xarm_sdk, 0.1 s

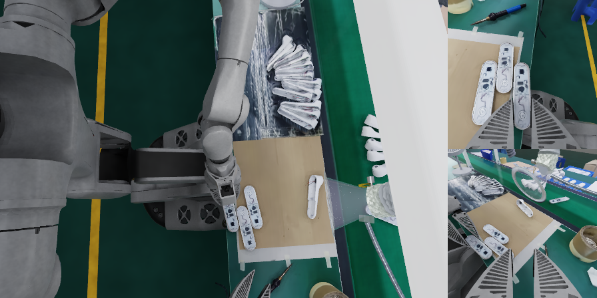R 204 -354 149, 50 50 -71, 71 -71 0, 42. L 141 -138 24, 6 -46 -89, -99 -14 1, 33. Base. Camera 130 -138 845, 1 20 -98, 100 -7 0
right.set_servo_cartesian([203.8, -353.6, 149.3, -179.8, -44.9, 44.9])
right.set_gripper_position(297)
left.set_servo_cartesian([140.7, -138.5, 24.5, 179.6, -27.7, -81.7])
left.set_gripper_position(233)
base.move(0.0, 0.0, 0.0)

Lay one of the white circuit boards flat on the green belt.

right.set_servo_cartesian([203.8, -353.7, 149.3, -179.8, -44.9, 44.9])
right.set_gripper_position(300)
left.set_servo_cartesian([140.5, -139.6, 48.8, 179.5, -27.9, -81.7])
left.set_gripper_position(209)
base.move(0.0, 0.1, 0.0)
